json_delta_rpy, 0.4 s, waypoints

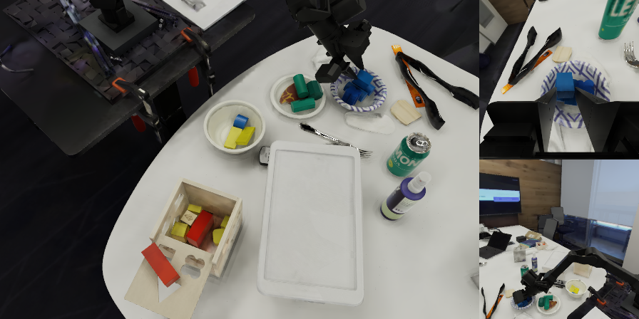R 501 354 83, 67 25 -70, 13 -97 -22, 27. Camera 724 -342 845, -32 34 -88, 74 67 0

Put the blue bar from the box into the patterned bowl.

{"arm": {"position": {"x": 0.0, "y": -0.1, "z": -8.0}, "rotation": {"roll": 0.2, "pitch": -0.1, "yaw": 0.2}, "grip": 0.48}}
